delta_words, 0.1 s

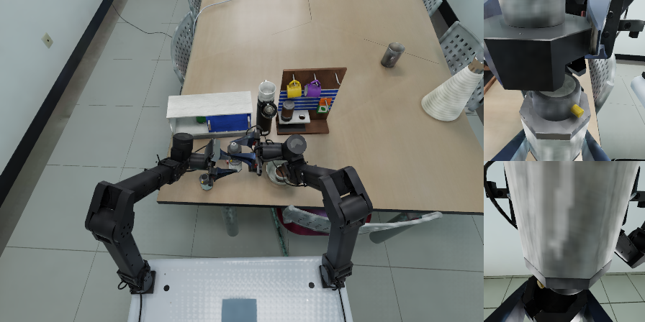R -38 683 439, -99 -12 -1, 2 -2 -100, 44. L -44 765 431, 98 21 3, 3 1 -100, 44. Camera 921, -2 87 50, 100 2 0

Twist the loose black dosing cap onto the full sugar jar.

R down 3 near 3 tipaway 1 tipleft 1 close 12 L close 12
